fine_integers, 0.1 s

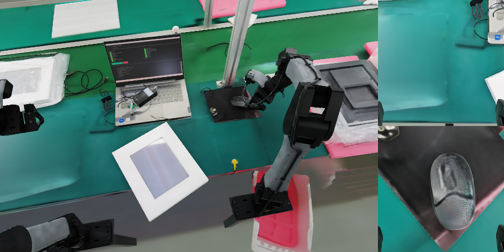R 387 -389 97, 23 34 -91, 77 -64 -5, 98. L 272 359 315, 49 2 -87, 3 -100 0, 98. Camera -91 -36 817, 48 -8 -87, -17 -99 0
38739,-38915,9703,-26104,-12089,-5220,9820,27205,35870,31468,-30302,-432,-7853,9820

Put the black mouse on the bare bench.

40014,-39241,9583,-25586,-12911,-5723,9820,27207,35870,31471,-30301,-431,-7856,9820
